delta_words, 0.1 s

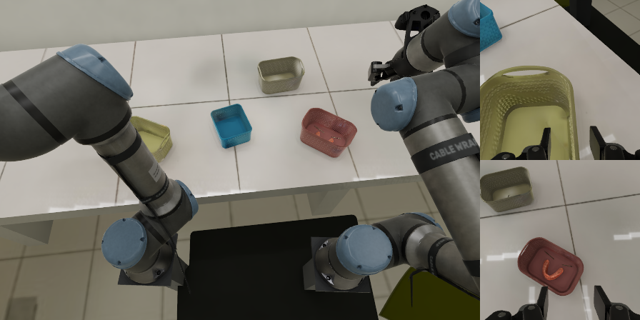R 366 537 537, 0 90 44, 100 2 -6, 48. L -401 832 548, 63 74 -22, -40 7 -92, 40. Camera 940, -1 87 49, 100 1 0

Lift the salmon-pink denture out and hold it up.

R left 23 down 92 away 33 tipnear 8 cw 3 tipleft 4 close 14 L right 79 up 46 away 17 tipaway 1 cw 11 tipleft 1 open 1
